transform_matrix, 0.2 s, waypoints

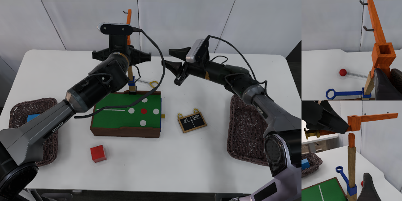R 437 -82 341, 50 85 -17, 86 -51 0, 45. L 439 57 379, 84 -4 -55, -5 -100 -1, 13. Camera -20 -15 884, 48 -1 -88, -1 -100 1
right matrix: 0.091 0.862 0.498 0.437 0.146 -0.506 0.850 -0.082 0.985 -0.005 -0.172 0.341; gripper: 0.045
left matrix: 0.546 -0.048 0.836 0.439 -0.032 -0.999 -0.036 0.057 0.837 -0.007 -0.547 0.379; gripper: 0.013

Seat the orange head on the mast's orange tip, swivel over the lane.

right matrix: 0.091 0.862 0.498 0.438 0.146 -0.506 0.850 -0.082 0.985 -0.005 -0.172 0.341
left matrix: 0.549 -0.053 0.834 0.434 -0.036 -0.999 -0.040 0.059 0.835 -0.008 -0.550 0.375; gripper: 0.000
